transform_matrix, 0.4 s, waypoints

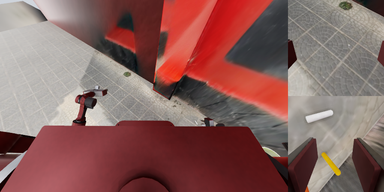R 350 -693 90, 56 -3 -83, 82 15 55, 38. L 566 423 449, 74 2 -67, 2 -100 0, 92. Base. Camera 96 -1 1086, 53 1 -85, 1 -100 -1
right matrix: -0.111 0.820 0.561 0.350 0.988 0.151 -0.026 -0.693 -0.106 0.551 -0.828 0.090; gripper: 0.038
left matrix: 0.667 0.024 0.744 0.566 0.016 -1.000 0.018 0.423 0.745 0.000 -0.668 0.449; gripper: 0.092
base: 0.000 0.000 0.000

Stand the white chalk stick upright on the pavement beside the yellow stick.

right matrix: 0.331 0.750 0.572 0.346 0.863 -0.486 0.138 -0.670 0.382 0.448 -0.808 0.075
left matrix: 0.669 0.021 0.743 0.566 0.015 -1.000 0.015 0.423 0.743 0.001 -0.669 0.449
